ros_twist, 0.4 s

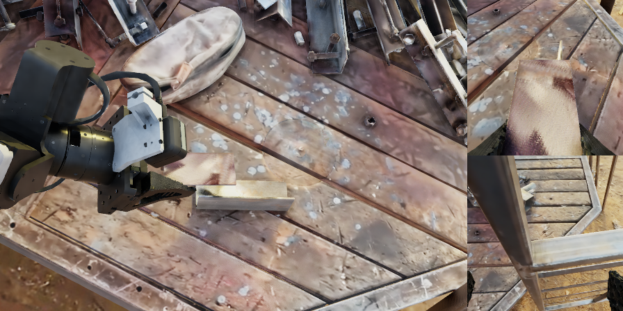R 281 -273 310, 82 1 -57, 1 -100 0, 94. L 263 108 67, 48 -75 -46, -83 -55 3, 41. Camera 1 -5 713, 43 10 -90, 48 -87 13

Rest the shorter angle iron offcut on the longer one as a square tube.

right_twist: {linear: {x: 0.000, y: 0.000, z: 0.000}, angular: {x: 0.00, y: 0.00, z: 0.00}}
right_gripper: {position: 0.094}
left_twist: {linear: {x: -0.021, y: -0.002, z: -0.062}, angular: {x: -0.01, y: 0.30, z: 0.03}}
left_gripper: {position: 0.000}
